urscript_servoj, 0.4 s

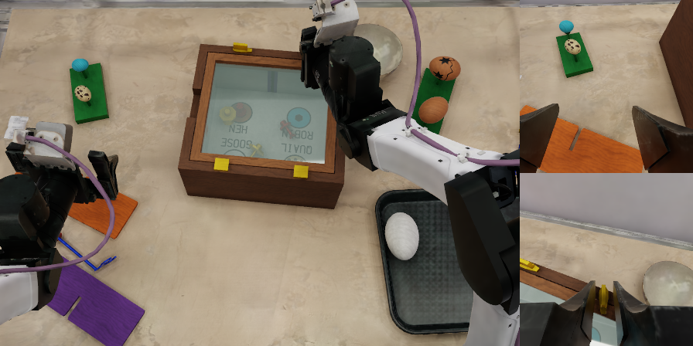R joints 25 115 72 30 10 2, 538 -87 145, 94 25 -24, 26 -97 0, 22. L joints 1 80 16 49 8 2, 362 290 95, 96 -11 -26, -12 -99 0, 90. Camera 0 2 855, 40 0 -92, -1 -100 0
servoj([0.4445, 2.0092, 1.2539, 0.5267, 0.1708, 0.0336]) # right
rq_move(194) # right
servoj([0.0127, 1.3990, 0.2820, 0.8589, 0.1346, 0.0333]) # left
rq_move(0) # left

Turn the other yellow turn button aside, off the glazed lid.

servoj([0.4434, 2.0092, 1.2530, 0.5267, 0.1708, 0.0336]) # right
rq_move(249) # right
